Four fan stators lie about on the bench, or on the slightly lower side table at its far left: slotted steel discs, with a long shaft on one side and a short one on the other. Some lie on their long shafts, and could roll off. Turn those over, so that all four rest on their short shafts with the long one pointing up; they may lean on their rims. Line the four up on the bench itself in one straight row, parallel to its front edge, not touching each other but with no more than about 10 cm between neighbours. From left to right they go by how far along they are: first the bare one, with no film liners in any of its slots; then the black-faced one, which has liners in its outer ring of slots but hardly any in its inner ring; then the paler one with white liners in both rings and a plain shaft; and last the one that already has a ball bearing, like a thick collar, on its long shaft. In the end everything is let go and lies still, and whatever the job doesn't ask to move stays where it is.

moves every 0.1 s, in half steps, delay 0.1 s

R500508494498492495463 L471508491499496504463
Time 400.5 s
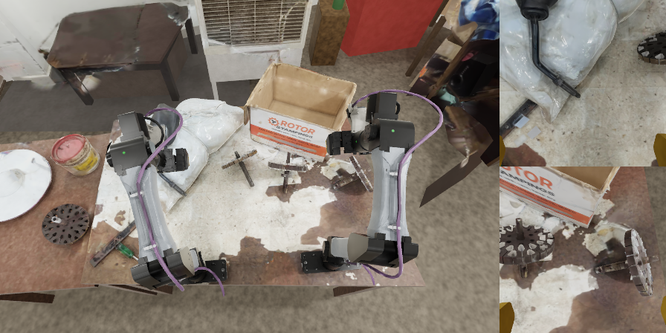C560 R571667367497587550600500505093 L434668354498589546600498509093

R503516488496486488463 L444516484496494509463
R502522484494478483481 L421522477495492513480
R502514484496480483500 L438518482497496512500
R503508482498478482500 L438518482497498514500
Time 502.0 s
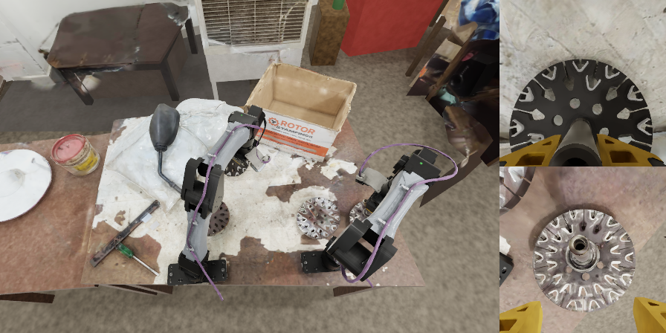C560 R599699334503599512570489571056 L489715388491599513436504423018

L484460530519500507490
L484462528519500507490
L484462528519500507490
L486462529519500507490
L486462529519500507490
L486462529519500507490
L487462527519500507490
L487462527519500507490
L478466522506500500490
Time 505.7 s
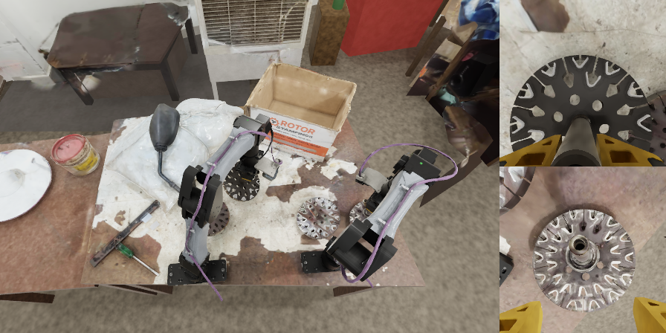C560 R599699334503599512570489571056 L498709365502600491464492407018

L504402469519490484490
L500402474519492486490
L498402478520492487490
L498402478520494487490
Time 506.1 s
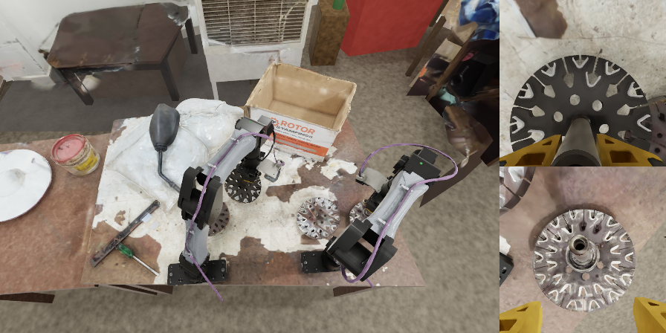C560 R599699334503599512570489571056 L499709364503600490465492407018

L498402478520494487490
L498402478520494487490
L498402478520494487490
L498402478520494487490
L498402478520494487490
L498402478520496487490
L498406478520496487490
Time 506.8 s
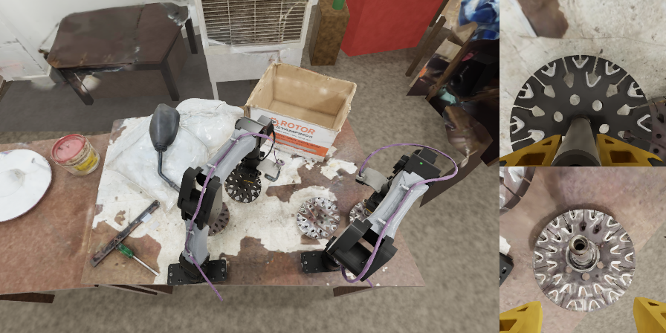C560 R599699334503599512570489571056 L499708364503600492466493406018

L498412478518498488490
L497418480515498489490
L498420478515498489490
L497420480515498489490
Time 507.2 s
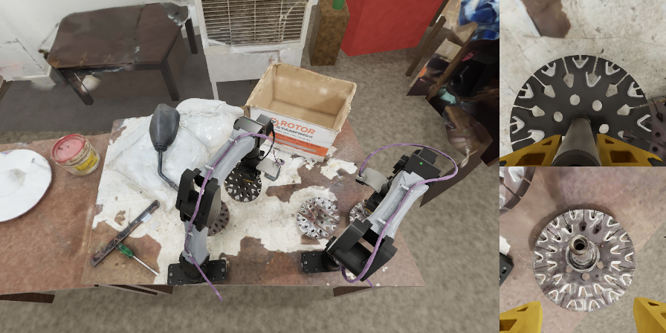C560 R599699334503599512570489571056 L499707364504600493467494406018

L498420478515498489490
L498420478515498489490
L498420478515498489490
L498420478515498489490
L497420480515498489490
L497422480515498489490
L498432484513498490490
L500442489512500492490
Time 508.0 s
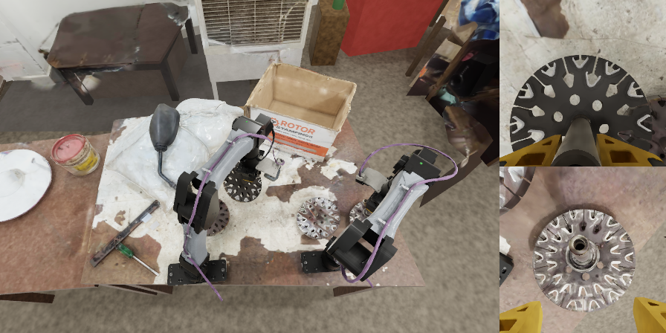C560 R599699334503599512570489571056 L498704362505600494467496406018

L502450494512500492490
L503450499514500491490
L504450500514500491490
L504450501514500491490
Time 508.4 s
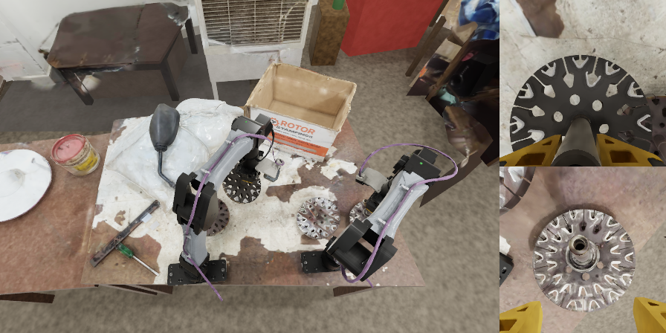C560 R599699334503599512570489571056 L498703361505600493467495406018

L504450501514500491490
L504450501514500491490
L504450501514500491490
L504450501514500491490
L504452501514500491490
L504460500512500492490
L502478501507500494490
L503494503
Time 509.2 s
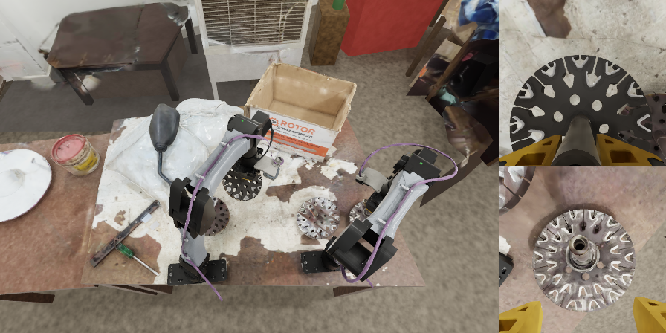C560 R599699334503599512570489571056 L498697360508600499467501406018

L506504507
L507504509
L507504514
L509504514
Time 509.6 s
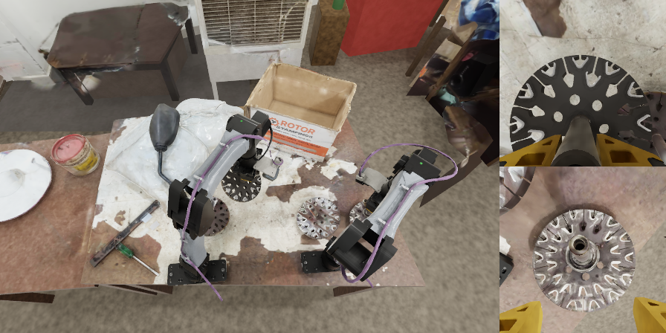C560 R599699334503599512570489571056 L497696359507600497467500406018

L509504514
L538500508502496490490
L568498501500492483490
L596494497500488478490
L584500501497490480490
L572512481495484474490
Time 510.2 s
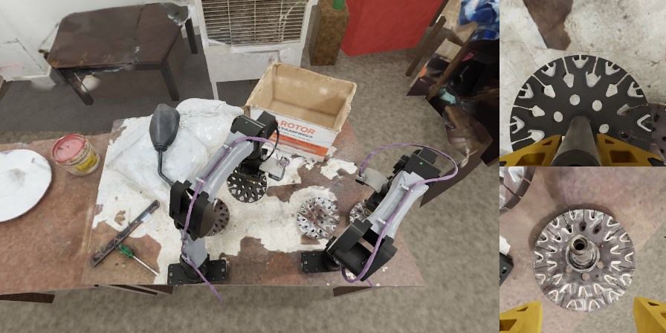C560 R599699334503599512570489571056 L504693357511599499470503405018

L557526465491478473490
L549532457493476474490
L543526442491474468490
L548516433490472461490
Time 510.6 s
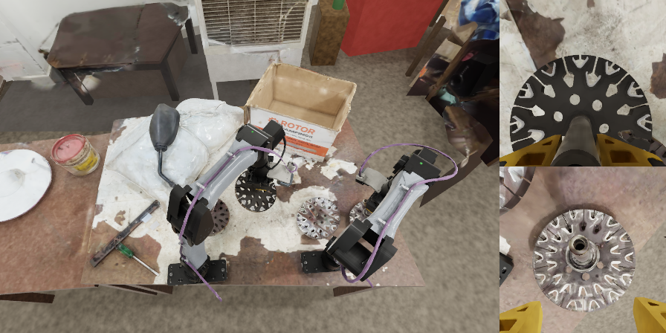C560 R599699334503599512570489571056 L509696349517598496478500402017

L548512444490474460490
L548532461490474455490
L546556475489474452490
L548572498491480458490
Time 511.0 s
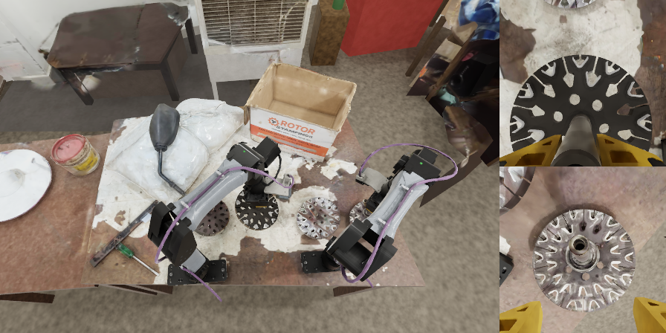C560 R599699334503599512570489571056 L508699336527596494491496401017

L555570513493486463490
L562554529499492465490
L566544535503496465490
L558538532502498468490
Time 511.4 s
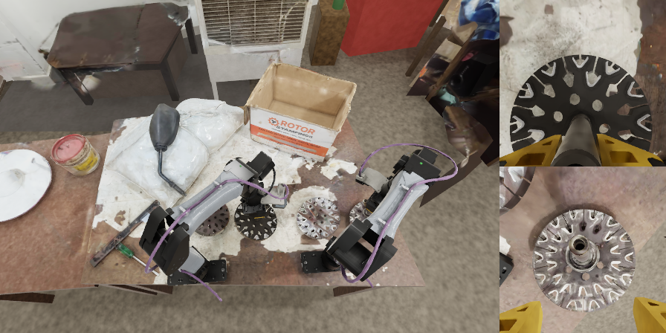C560 R599699334503599512570489571056 L507710333531595492498493400018

L547542523497500475490
L539548516490500487490
L535556510486500499490
L537560515481500514505
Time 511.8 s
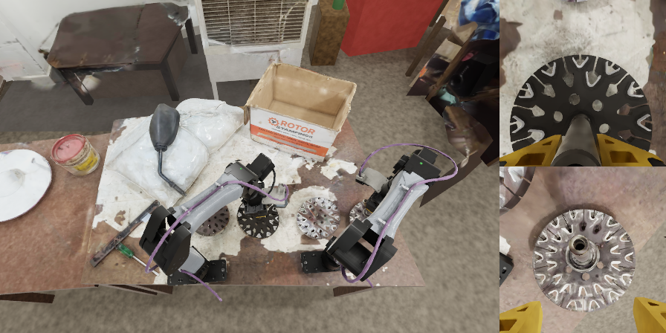C560 R599699334503599512570489571056 L508712334532594494499494400018

L538562519482498529500
L534528522487498521539
L526492521494498504539
L497468514493496501522
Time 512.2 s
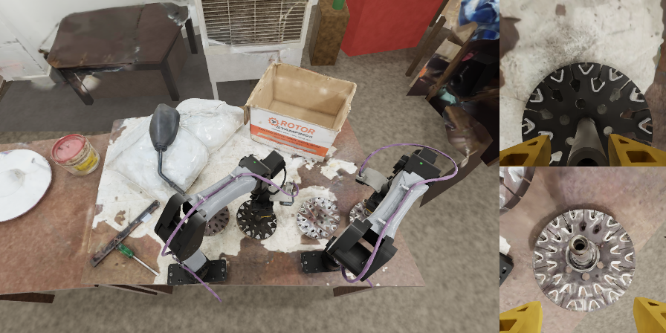C560 R599699334503599512570489571056 L514709339527596496500495400055

L465464497486498509500
L457446500485498511500
L458436507486500509500
L470484501482502512500
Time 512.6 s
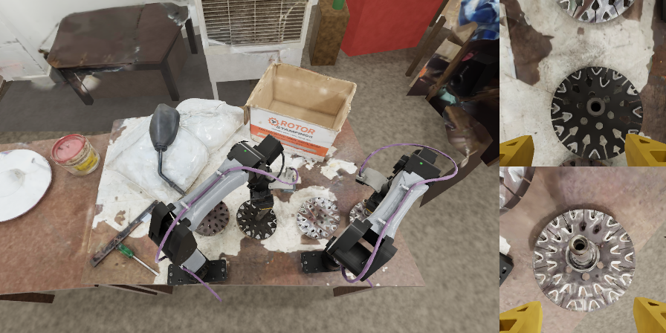C560 R599699334503599512570489571056 L510689340531595501503501400055

L481536494476506516500
L491574494473506519500
L501580503476506516500
L508578512480504513500
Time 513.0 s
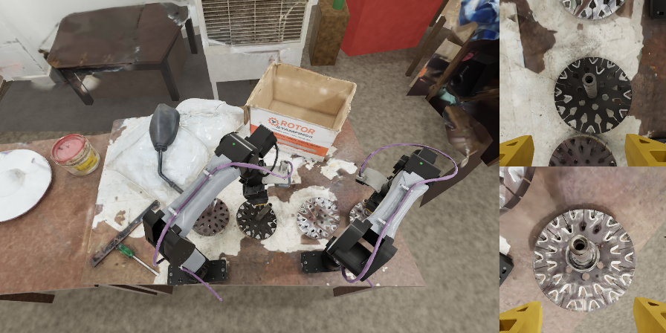C560 R599699334503599512570489571056 L506683338529596500503499400055

L511578515480504512500
L511576515480504512500
L511576515480504512500
L511576515480504512500
L512576518482504512500
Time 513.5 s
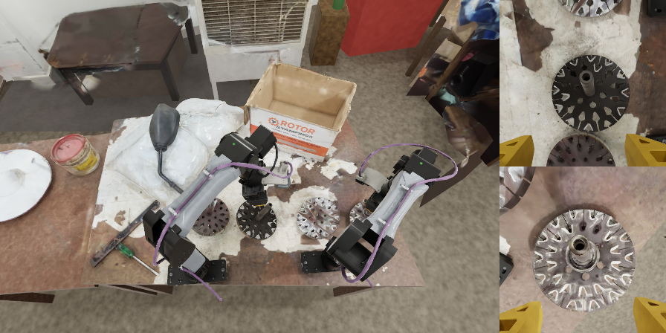C560 R599699334503599512570489571056 L506683338529596499502499400055

L512576518482504512500
L513576516482502512500
L513576516480502512500
L500500500500500500500
